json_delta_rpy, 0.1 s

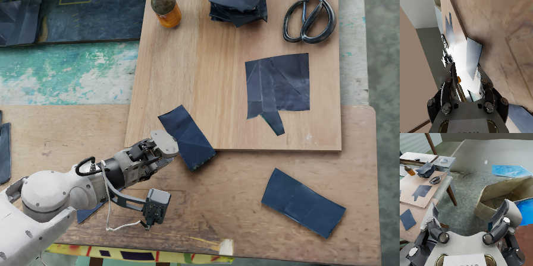R 453 -354 283, 93 23 -28, 24 -97 -1, 126. L 449 285 49, 55 -68 -49, -34 36 -87, 45. Camera 165 5 885, 34 24 -91, 8 -97 -23

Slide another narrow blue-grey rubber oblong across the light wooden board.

{"left": {"position": {"x": -3.9, "y": -0.8, "z": -0.7}, "rotation": {"roll": -0.4, "pitch": -0.7, "yaw": -0.9}}}
